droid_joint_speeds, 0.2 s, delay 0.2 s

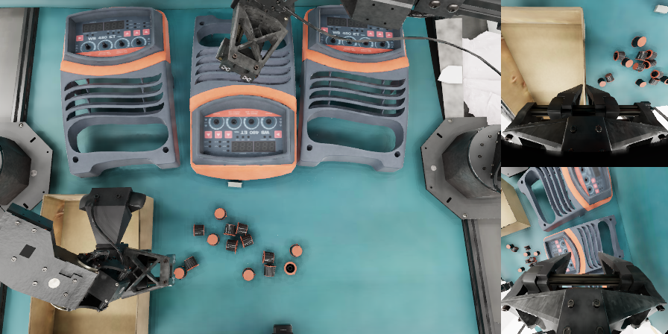R joints -19 10 -6 -1 63 1, 156 -5 212, 13 35 -93, 95 -33 1, 63. L joints -32 4 28 1 55 -122, -177 169 68, 0 -5 -100, 0 -100 5, 2. Camera -128 -12 675, 20 -2 -98, -2 -100 1

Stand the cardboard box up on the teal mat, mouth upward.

[0.00, 0.00, 0.00, 0.00, 0.00, 0.00, 0.00, -0.02, 0.02, 0.04, 0.04, -0.07, -0.04, 1.00]
